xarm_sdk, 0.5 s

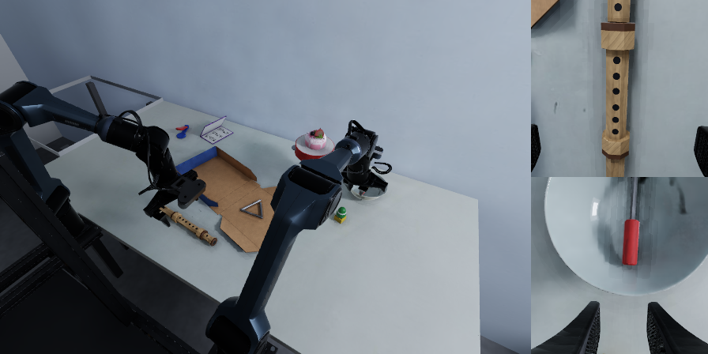R 529 -363 84, 31 -8 -95, -12 -99 4, 29. L 186 28 94, 8 -3 -100, -100 5 -8, 100. Camera -109 -429 657, 63 39 -67, 52 -85 0
right.set_servo_cartesian([529.5, -362.5, 84.1, 177.3, -18.7, -6.3])
right.set_gripper_position(249)
left.set_servo_cartesian([186.2, 27.6, 94.4, -175.6, -1.4, -93.0])
left.set_gripper_position(850)

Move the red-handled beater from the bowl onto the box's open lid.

right.set_servo_cartesian([543.9, -371.2, 108.6, 178.4, -24.0, -8.5])
right.set_gripper_position(257)
left.set_servo_cartesian([186.4, 27.7, 94.4, -175.5, -1.4, -93.0])
